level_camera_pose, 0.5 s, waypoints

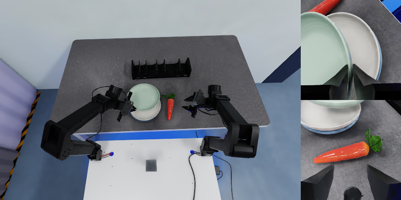R 191 823 418, -72 62 29, 37 0 93, 46. L -102 827 387, 61 78 15, -42 49 -77, 6. Camera 930, -1 88 47, 100 1 0
R548706354428562529537500593046 L475707347561578515458549423006

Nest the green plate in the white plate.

R548706354428562529537500593047 L473709340560579514450551430000
